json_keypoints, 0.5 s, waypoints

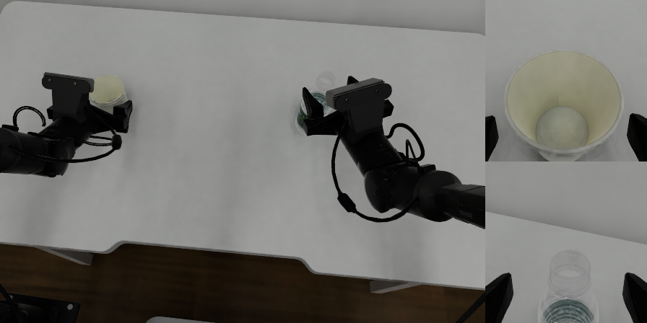R 415 -149 161, 89 33 -31, 35 -94 0, 76. L 414 276 67, 82 -6 -57, -7 -100 1, 90. Camera 36 -35 694, 40 4 -92, 9 -100 0
{"right": {"points": [308.4, -189.0, 197.4, 398.6, -104.2, 160.4, 432.2, -194.0, 160.7]}, "left": {"points": [315.8, 283.7, 135.1, 410.4, 221.6, 67.0, 418.0, 331.2, 66.4]}}

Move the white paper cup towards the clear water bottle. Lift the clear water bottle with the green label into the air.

{"right": {"points": [332.3, -180.3, 188.7, 425.7, -104.3, 151.6, 452.6, -176.2, 151.5]}, "left": {"points": [339.6, 280.8, 119.8, 434.3, 222.3, 51.3, 441.5, 325.7, 51.4]}}
